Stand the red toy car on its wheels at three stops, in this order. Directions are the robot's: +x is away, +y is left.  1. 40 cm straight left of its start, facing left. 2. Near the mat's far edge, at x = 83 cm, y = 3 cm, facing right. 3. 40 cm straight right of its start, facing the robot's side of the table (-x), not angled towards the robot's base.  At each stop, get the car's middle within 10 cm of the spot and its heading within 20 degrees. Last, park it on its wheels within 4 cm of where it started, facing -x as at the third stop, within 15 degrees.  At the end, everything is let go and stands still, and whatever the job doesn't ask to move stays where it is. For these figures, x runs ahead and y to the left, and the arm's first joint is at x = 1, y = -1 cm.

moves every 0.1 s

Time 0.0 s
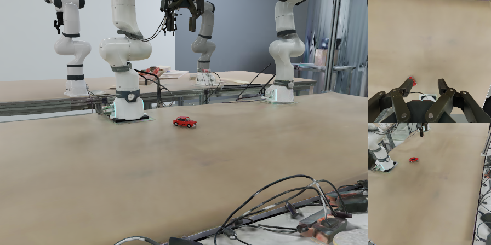C514 R496496523494599510415500447064e438431617

R503505506500505502500
R506509513500511504500
R514520528500523509500
R521528541500532513500
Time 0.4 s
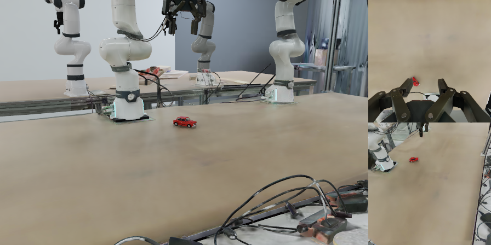C514 R499500527492599512409498459064e439431618

R524536551498539517500
R522540555497543519500
R519542555495545520500
R516543553493545521500
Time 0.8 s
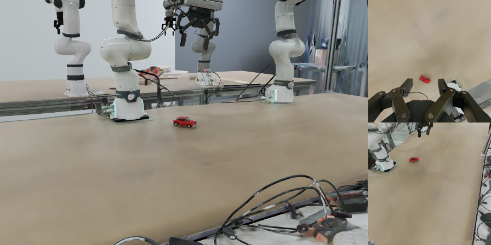C514 R508512544482597518402481502064e441431619

R514545550491545521500
R514546549489545520500
R512548547487545519500
R511550547486544519500
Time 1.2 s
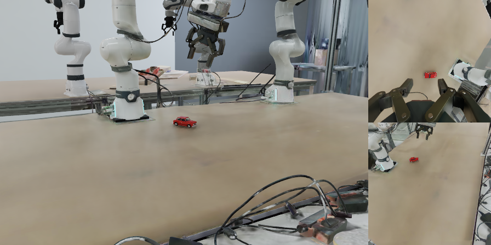C514 R513526561472593522420464548064e444431620

R508552547485544519500
R507553547485543518500
R504555546484543517500
R502556546483543516500
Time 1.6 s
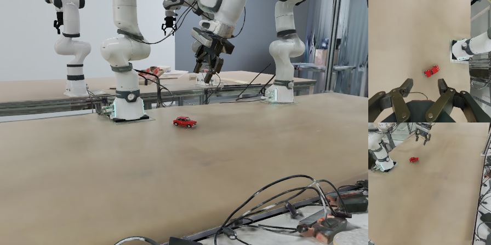C514 R515542576464590523457462582064e448432619

R497558545483543516500
R494559545482543515500
R490558542483542514500
R487557540483541513500
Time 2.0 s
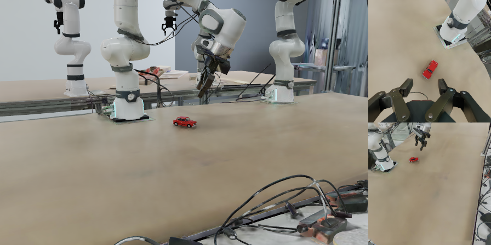C514 R513560588459588523502476597064e452433618

R485552534488536509500
R489535524489527507500
R489532520489526506500e535507564
R489530518487527506500e545513587
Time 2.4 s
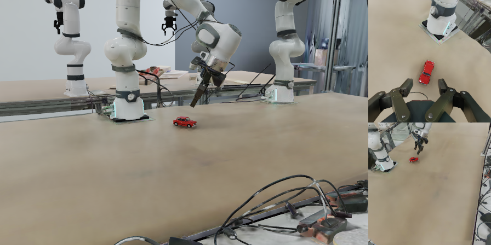C514 R508571595457587526524483596064e456435620

R489533519485529506500e550520600
R490532514483528506500e549522603
R492528507480527505500e546524605
R498519498479523503500e539524604
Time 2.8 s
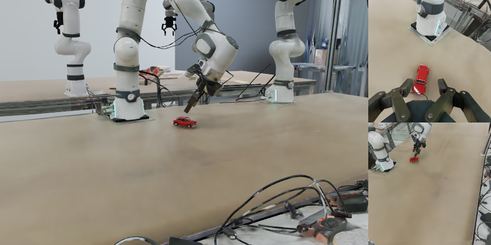C514 R503579602454583532538485591064e464437629

R505509491479519500500e530524598
R510501488482514498500e519519583
R512497488485509497500e511515563
R509497490490504497500
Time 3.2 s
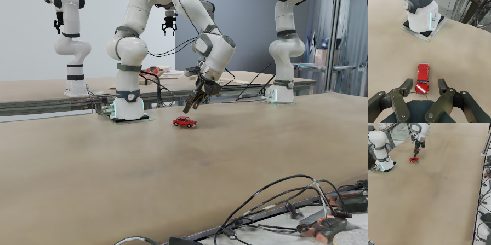C514 R504580601457587526549498587064e470441647

R503501494495502499500
R500502496
R500501497
R501501498
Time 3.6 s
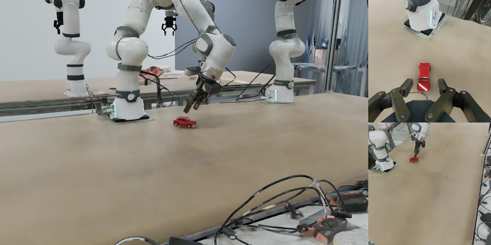C514 R505580600458587524550501586064e471443650

hold
hold
hold
hold
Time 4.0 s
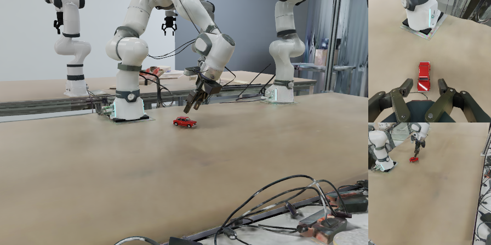C514 R505580599459588525552500586064e471443650

hold
hold
hold
hold
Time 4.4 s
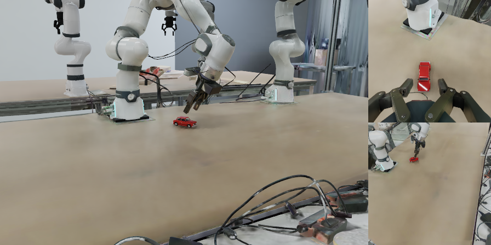C514 R505581599458588524551500586064e471443651

hold
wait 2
R494508499500501500500
R488517498500503500500
R482528500e518517516
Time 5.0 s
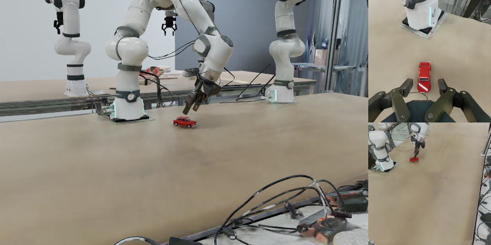C514 R503583600460588525552500585064e472444652

R479535502e524524521
R480536502
R482534501498499503500
R488523501e519522516
